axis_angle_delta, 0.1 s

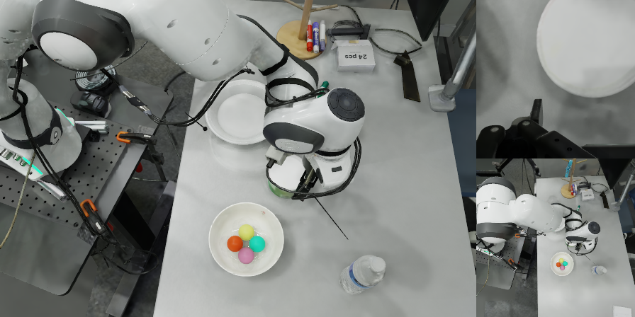R 635 141 79, -4 0 -100, 20 98 0, 88. Camera 604 -292 985, -15 43 -89, 94 34 0

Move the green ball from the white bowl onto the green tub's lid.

position: -0.8 -3.2 4.4; rotation: 0.03 -0.08 1.00 8.5; gripper: 8.9
